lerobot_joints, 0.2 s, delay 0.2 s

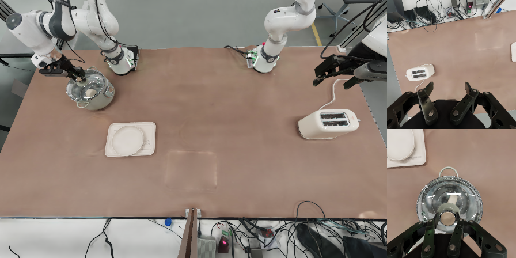R joints -13 -46 -22 -172 -18 127 -16, 242 -668 189, 0 1 -100, 2 -100 -1, 47. L joints 5 -3 -15 -86 1 86 -1, 533 448 515, 3 1 -100, -13 -99 -1, 84. Camera 827 29 935, -34 -2 -94, 0 100 -2
{"right_j1.pos": -12.9, "right_j2.pos": -46.5, "right_j3.pos": -22.3, "right_j4.pos": -171.9, "right_j5.pos": -18.2, "right_j6.pos": 127.0, "right_j7.pos": -16.4, "right_grip.pos": 55, "left_j1.pos": 5.4, "left_j2.pos": -2.8, "left_j3.pos": -15.5, "left_j4.pos": -86.3, "left_j5.pos": 0.7, "left_j6.pos": 86.4, "left_j7.pos": -1.3, "left_grip.pos": 100}

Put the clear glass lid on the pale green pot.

{"right_j1.pos": -13.1, "right_j2.pos": -45.9, "right_j3.pos": -22.4, "right_j4.pos": -172.1, "right_j5.pos": -18.4, "right_j6.pos": 127.7, "right_j7.pos": -16.3, "right_grip.pos": 8, "left_j1.pos": 5.4, "left_j2.pos": -2.8, "left_j3.pos": -15.5, "left_j4.pos": -86.3, "left_j5.pos": 0.7, "left_j6.pos": 86.4, "left_j7.pos": -1.3, "left_grip.pos": 100}
